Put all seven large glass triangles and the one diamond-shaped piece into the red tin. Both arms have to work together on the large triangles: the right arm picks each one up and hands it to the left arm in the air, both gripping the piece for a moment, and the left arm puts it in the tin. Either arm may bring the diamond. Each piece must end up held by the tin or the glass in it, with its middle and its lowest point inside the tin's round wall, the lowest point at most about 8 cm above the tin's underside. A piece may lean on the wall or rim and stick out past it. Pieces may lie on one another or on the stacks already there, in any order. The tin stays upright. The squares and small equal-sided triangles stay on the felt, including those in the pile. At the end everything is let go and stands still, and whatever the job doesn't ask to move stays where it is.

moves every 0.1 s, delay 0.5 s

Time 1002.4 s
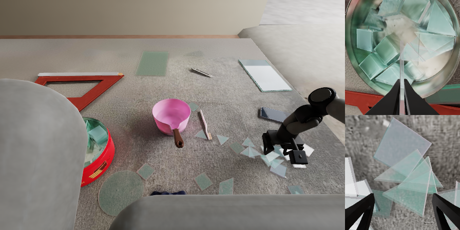C545 R594642340501600491400501504071e607554279 L391605334534592519448535422004e404522262

R499498502
R499498501
R499498501
R499499501
R499499502
R498499501
R499498501
R499498501
R498498501
R498500503
R498501505501500501500
R498503506
R496505504
R496505501e498497503
R496504499e500495502
R497502500
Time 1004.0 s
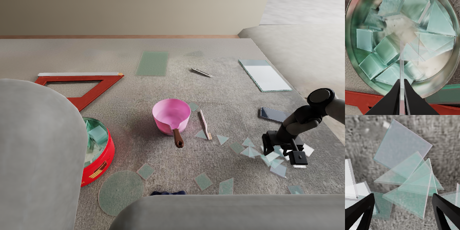C545 R595642340502600491400502505071e607554279 L391605334534592519448535422004e404522262

R499497504
R498498503
R498499502
R498499502
R498499502
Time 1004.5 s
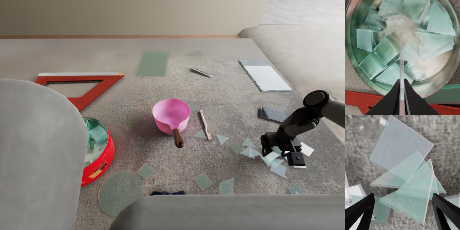C545 R595645340501600491400501504071e606555280 L391605334534592519448535422004e404522262

R498499502
R498499502
R497499502
R497499502
R498499502
R498499501
R498499501
R498500501501500500500 L500508500
R498500501 L500516500
R498501500 L501528501
R497501500501499501500 L501535502
R497501500 L501531501
R497500500e500494502 L502531501
Re500492503 L500532503
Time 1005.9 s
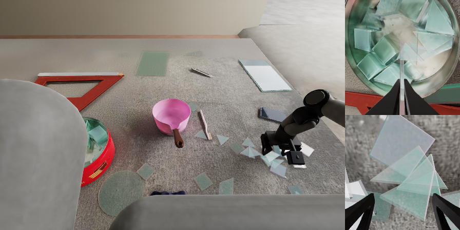C545 R595645342501600492400501505071e606555280 L391607333534592518447534422004e404524262

R501499499500499500495 L501528503
R503499500500500500495 L503523501
R502499498499500500490 L501511503
R500499498499500500490 L500506503
R499499499500500500490 L498502501501498500524
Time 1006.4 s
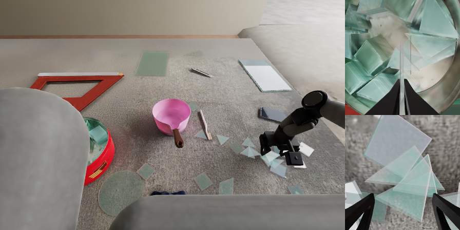C545 R593645342500600493400500504071e606554280 L390622333534592518447534422004e404533265

R499500498500500500490 L497498499501498500524
R499496498499500500495 L495493496501499500516
R500493499499499500495e501488502 L493490491
R496482499499501501495e503480502 L494478491
R493471500499503502505 L496467492
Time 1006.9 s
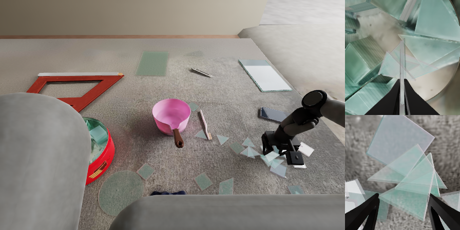C545 R594645342500600493400501504059e605553281 L391630333534592518448534422008e404539267

R488460501497506504500 L502454497
R478454501495508506500 L507445503502501500500
R476459500494509507500 L517456504503503500500
R480465501495509506500 L524471502503505500500
R482469500495509505500 L529479502503505500500
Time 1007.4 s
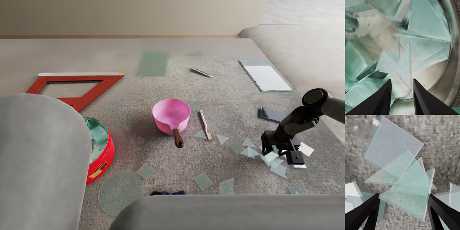C545 R592642341498600490400499505058e606549282 L389626329534592518449534421026e404534264

R489481500497505502500 L517487502502502500500
R486484501498505502500 L518486504503501500500
R478485498496507504500 L525486503504503500500
R471483496495507506500 L537483503504505498500
R479485500497504504500 L523487504504503499500
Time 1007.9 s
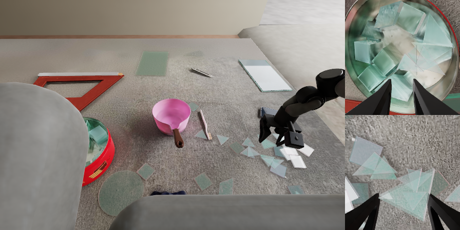C545 R581623340485597482403488520058e606536283 L397608329536592518444536426026e404519259

R476487499497504504500 L521488502503503499500
R469490497495506505500 L527487502503503499500
R462488496495506507500 L535485502504505499500
R472490498497504505500 L523488503503503500500
R474491497496504504500 L522488502503503500500
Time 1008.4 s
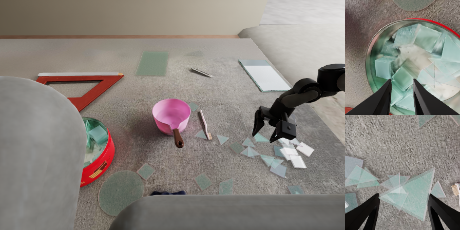C545 R571615340476595479407484532058e605530284 L411602330539590519439540432026e405513255

R469490496495506505500 L527488502503503500500
R461488495495506507500 L536485502503505499500
R471490497496504505500 L524489502502503499500
R473491497496504504500 L523489502502503499500
R469490495495506505500 L528488502503503499500
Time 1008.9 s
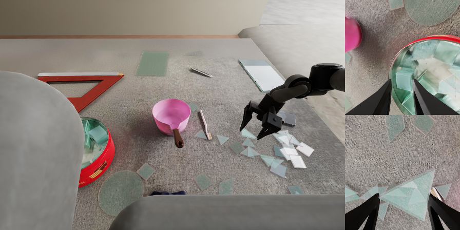C545 R559610340466591476412478543058e604528284 L425597331542589520435544438026e407509253

R461487494495506507500 L537485502504505498500
R471491496496504505500 L525489502503503499500
R472491497496505505500 L524490502502503499500
R468489496495506506500 L531488502502504499500
R461487494495506507500 L539485502503505498500
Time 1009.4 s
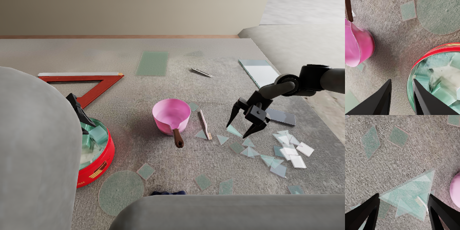C545 R543606339455585473421475555058e603527284 L440591331545587520430548447026e407507251

R470490496496504506500 L527489502503503499500
R472490495496505505500 L526490502502503499500
R468489496495507506500 L531488502502504499500
R461487494495506507500 L539485502503506497500
R471490496496504505500 L528488502503504498500
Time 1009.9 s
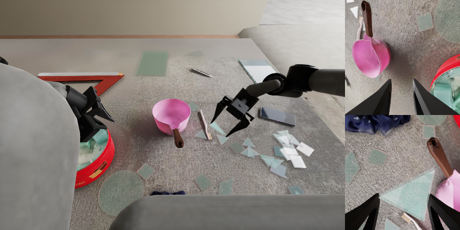C545 R530601338446579473429473565058e602527285 L453587332547586520427550454026e408506251

R474491495496504505500 L526488503503503499500
R472490496496506506500 L531486503503504499500
R468489494496505506500 L537484503504505498500
R475492494496503504500 L528488503503503498500
R483494495497502503500e499506502 L523493503502503499500
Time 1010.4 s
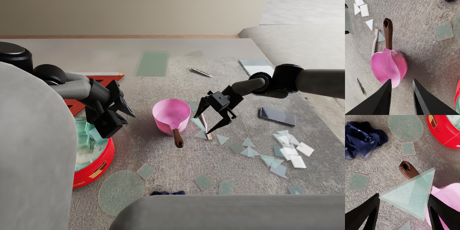C545 R516597338436572474439472574058e600528287 L468582332550584519425553462026e407508253

R488496496498502502500e501506501 L521496503
R489495497499501503500 L522497502502502499500
R492498497 L518497502502502499500
R492496498499501502500 L513498502
R492495498 L510498502501501499500
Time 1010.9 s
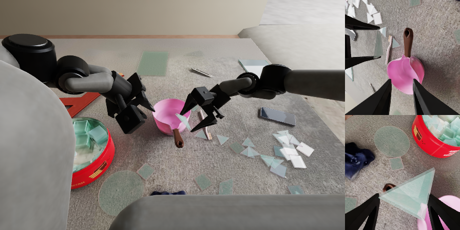C545 R505593337429566476447473580058e599529289 L481578333553583519423556469026e407511257

R494496498 L508500502e504497505
R495496498 L507502502e505497505
R496496498 L508500504
R496497498 L508498506
R497498499 L506501502
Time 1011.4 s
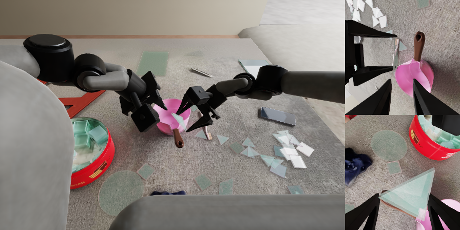C545 R502592337427565477449473582058e599530290 L489577334554582518422557473026e407514261

R498498499 L503500501
R498498499
R498498499
R498498499
R498498499
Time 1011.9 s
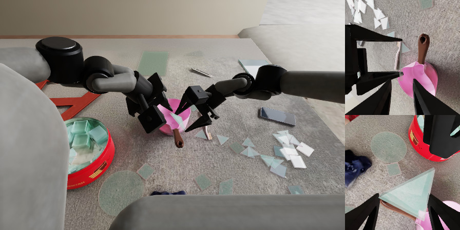C545 R501592336427564476449473582058e599530290 L492579334554582518422557474026e408515264

hold
hold
hold
hold
R500499500 L504504500
R501500500 L507508501
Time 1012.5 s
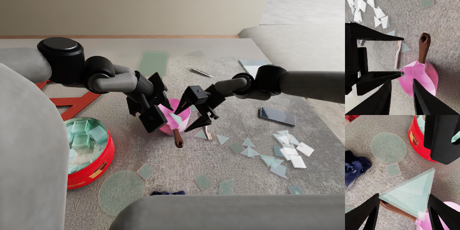C545 R500592336427564476450473582058e599530290 L492579335554582519422557474026e408515264

L512514501500501501500
L515519500
L514520500
L512518501499500501500
L507512501e505502509
L504508501e505497506
L501499504502500501495
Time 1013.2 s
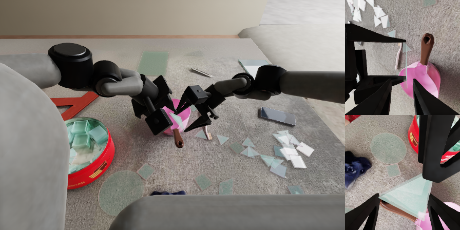C545 R500592336427564476450473582058e599530290 L496582336554582520422557474026e408518267

L501494506502500500495
L500497502501500500490
L500498501501500500490
L500498502501500500491
L499498502501500500494
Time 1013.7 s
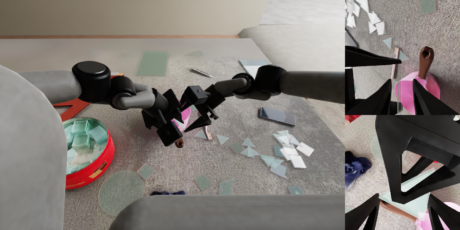C545 R500592336427564476450473582058e599530290 L500590334553583517421556473026e410522272

L499497502500500500495
L500497501500500500495
L500497501
L500497501
L501497500
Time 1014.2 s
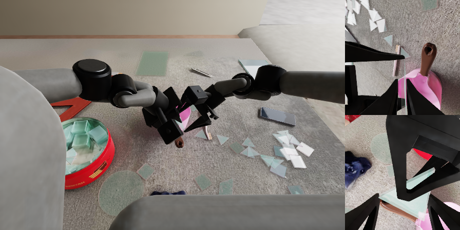C545 R500592336427564476450473582058e599530290 L500590335552583518421556474008e410522272

L501497500500501499505
L501497500
L500498500
L500498500
R500499500500500500516 L500498500
R500499500500500500516 L501497500
R500499500500500500512 L501498500
L500498501
L500498501
L500497501
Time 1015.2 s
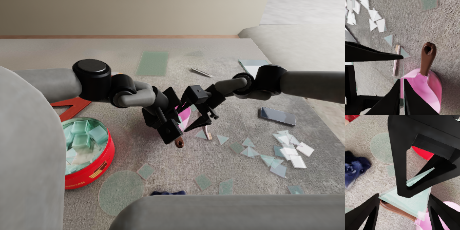C545 R500592336427564476450472582060e599530290 L500590335553583518421556474004e410522272

L500497500
R503497501 L500498500
R506494502 L500498500
R516491503500501499500 L493500499
R525489505500502497500 L487502497
R533495505500505494495 L473505497500497501500
R536503503499507492495 L464508496499496501500
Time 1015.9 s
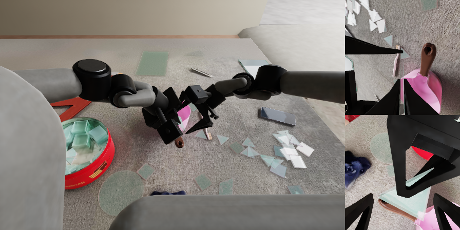C545 R500591336426564476450472582074e599530289 L500590335553583518421556474004e410522272

R530506500499506493490 L469508496498496501500
R529511498498507492490 L469507496498496501500
R530513497499508490492 L466505497498495500500
R535516498499509489500 L459507498497494501500
R524510500500506493500 L472506498498496501500
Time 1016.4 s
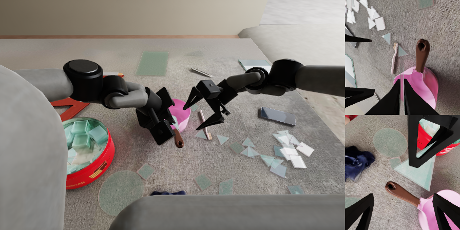C545 R510589338428566479452474584071e602526285 L494590335553582520422557473004e409520269

R523509500500506493500 L475504498498496500500
R528512499499507491500 L469504497497495499500
R535516498499509489500 L459506498497493500500
R525510500500507492500 L472504498498495500500
R523509499500506493500 L475503498498496500500
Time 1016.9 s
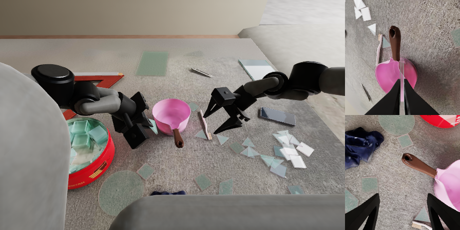C545 R524595336436575485460483590058e605520278 L478593334550584521424555466004e407515261

R528511500500507492500 L469504498498495500500
R535516498499509489500 L460505498497493501500
R525511499499506492500 L473503498498495500500
R522508499500506493500e504500492 L475502499498496500500
R528511499500507492500e505500491 L470502499498495499500
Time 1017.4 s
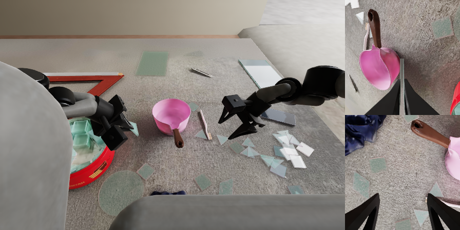C545 R536600336445583491468489594058e607517273 L465595334549584522427554458004e407512256

R536516498499509490500 L460503500498493500500
R526513497498507493500 L473502499499496500500
R525511498499507493500 L476502499498496500500
R531513499499508491500 L470503498498495500500
R538517497499509489500 L460504499498493500500
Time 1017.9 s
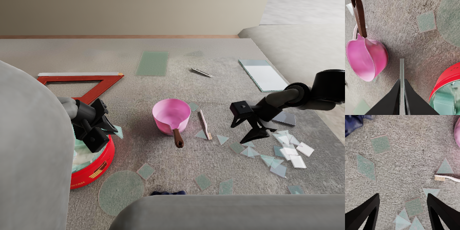C545 R548605335456590496476493597058e608515269 L451598333548585523431552451004e407510254

R527511499499506492500 L474502498498496500500
R526511499499507492500 L476502499498496500500
R531515499499508491500 L471502499498496499500
R536519498499509489500 L461504499498494500500
R526513498499506492500 L476503499499496500500
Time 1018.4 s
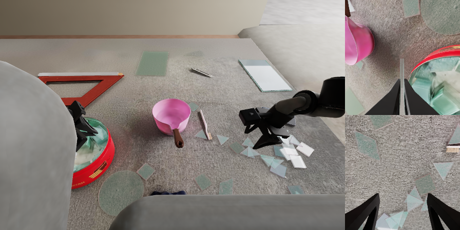C545 R560611334467595498487497599058e609515267 L435600333545586525435550443004e407510253

R523513498499506493500 L479503499498497500500
R528517499499508491500 L473503499498496499500
R534522498499509489500 L462504499498493500500
R520516497499505494500 L477503498498496499500
R516517499499504495500 L479502500499497499500
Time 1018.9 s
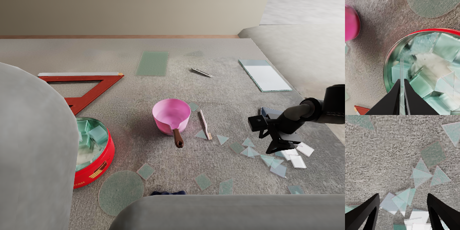C545 R573618333481598500499500600058e609515266 L419602332542587526441548435004e407511254

R518521500499505494500 L476502501499496499500
R519524498499505493500 L471504499498495500500
R511515499500503496500 L484503498498497499500
R506514499 L493502501
R506515500500501498500 L494501500499499500500
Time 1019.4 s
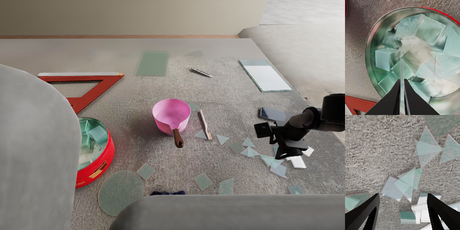C545 R584625333493600500509500600058e609518268 L406604331540588526445546430004e406514256

R505516499 L492500500
R503513500 L493500499
R503510502 L495500499
R504507503 L497500499
R502506503 L498500499
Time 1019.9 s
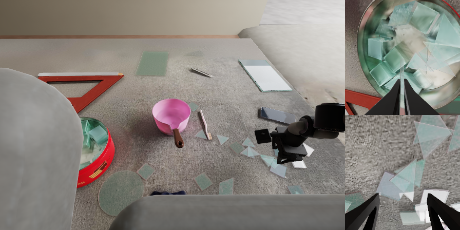C545 R590633332499600500514500599058e609522271 L397605332540588527450545426004e405517259

R502507502
R502508502
R502506502
R501503503
R501500503
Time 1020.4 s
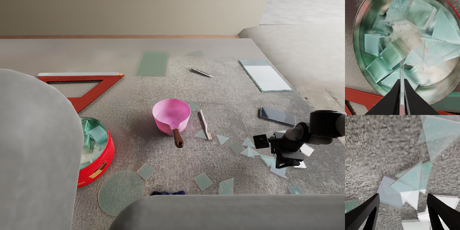C545 R591639332500600499515501599058e609526273 L394605331539588527450544425004e405518260

R502499503
R502499503
R502499503
R502499503
R502499503
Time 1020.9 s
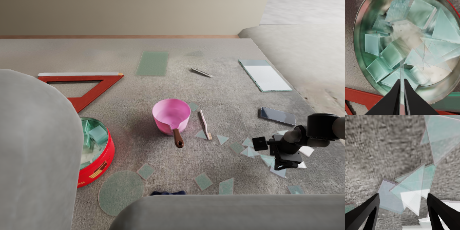C545 R591642331500600499515501599058e608527274 L394605332539588527450544426004e405519260

R502499503
R502500502
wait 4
R500502500 L500511500
R501505500 L500522499
R500506500 L501534499
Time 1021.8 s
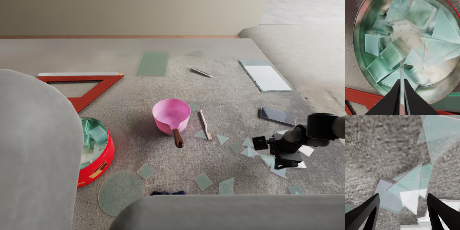C545 R591642332500600500515500599058e608528274 L394605332539588527450544426004e405520260

R500507499 L501537501
R499506500 L501535501
R500504500 L501530501
R499503500 L500525502
L500517503
L501512502
R500500500500500500495 L498504501501498500524
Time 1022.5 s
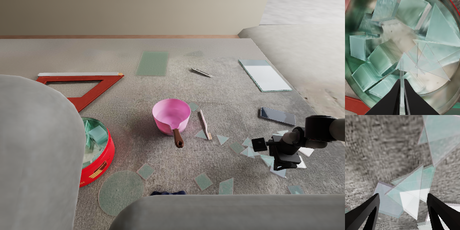C545 R591644332501600500515500599058e608529275 L394618331539588526450544426004e405526263

R500499500500500500495 L496499499501498500524
R500499500500500500490 L494494495501499500516
R500499500500500500490 L492491492
R500499500500500500490 L491480490
R500499500500500500490 L495471491
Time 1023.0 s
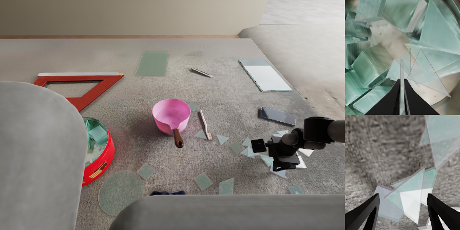C545 R591645332500600500515500599057e608530275 L394628331539588525450544425008e405532265

R500497500500500500495 L502463497500501500500
R500494500500500500490 L507459502501502501500
R500493499500501500495 L510466502501503500500
R497487498500500501495 L518475502501505500500
R496481498499500502495 L527480502502507500500
